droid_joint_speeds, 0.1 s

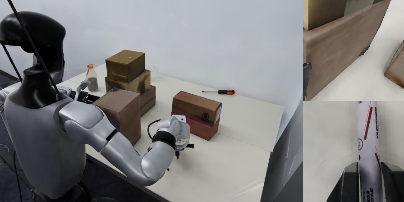R joints -13 -55 -3 -10 24 65 41, 289 -259 46, 51 27 -82, 47 -88 0, 15. L joints -11 40 7 -15 -34 41 -48, 298 116 99, 53 -79 -30, -76 -60 24, 82. Camera -273 -499 595, 73 46 -51, 53 -85 1

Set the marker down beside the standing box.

[0.11, 0.00, 0.03, -0.30, 0.06, 0.03, 0.02, 1.00, 0.00, 0.00, 0.00, 0.00, 0.00, 0.00, 0.00, 0.00]
